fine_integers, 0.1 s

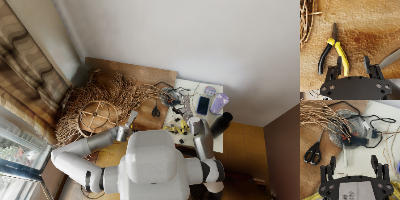R 458 -218 150, 79 13 -60, 16 -99 -1, 70. L 358 107 54, 44 -18 -88, -38 -92 0, 45. Camera -94 18 1224, 50 -3 -86, -7 -100 0
45790,-21847,14995,-27326,-2158,-13715,6980,35772,10721,5389,28970,-5740,7411,4478

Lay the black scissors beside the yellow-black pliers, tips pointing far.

45790,-21847,14995,-27326,-2158,-13715,6980,38470,8081,5769,29142,-5207,7429,4614
